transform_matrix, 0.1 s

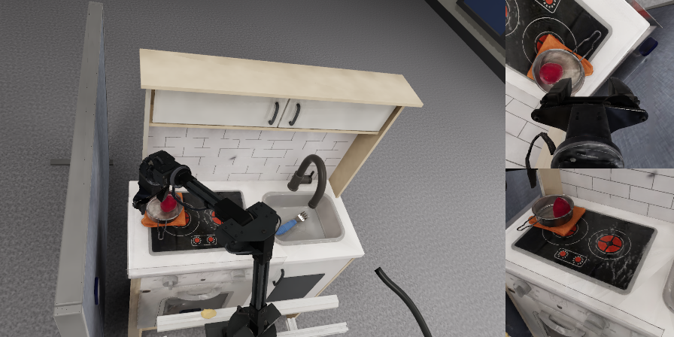R 312 199 183, 1 1 -100, -62 79 0, 50. Camera -208 243 943, 61 -31 -73, -18 -95 25
matrix: -0.785 -0.619 0.011 0.312 -0.619 0.785 0.012 0.199 -0.016 0.003 -1.000 0.183; gripper: 0.050

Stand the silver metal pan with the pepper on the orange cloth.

matrix: -0.787 -0.616 0.011 0.305 -0.616 0.788 0.012 0.199 -0.016 0.003 -1.000 0.189; gripper: 0.052
